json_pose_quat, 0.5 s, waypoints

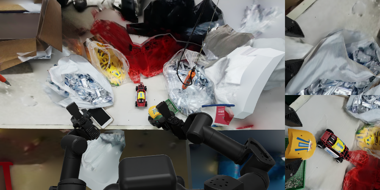R 427 -69 76, 50 41 -77, 63 -77 -1, 66. L 426 341 56, 50 40 -76, 63 -78 1, 49. Camera 54 6 1374, 34 0 -94, -1 -100 0
{"right": {"position": [0.427, -0.069, 0.076], "rotation": [0.118, -0.885, -0.314, -0.322], "gripper": 0.066}, "left": {"position": [0.426, 0.341, 0.056], "rotation": [0.111, -0.885, -0.315, -0.324], "gripper": 0.049}}

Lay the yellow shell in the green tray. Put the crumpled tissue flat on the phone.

{"right": {"position": [0.429, -0.111, 0.061], "rotation": [0.129, -0.867, -0.362, -0.316], "gripper": 0.060}, "left": {"position": [0.430, 0.267, 0.056], "rotation": [0.082, -0.912, -0.228, -0.331], "gripper": 0.044}}
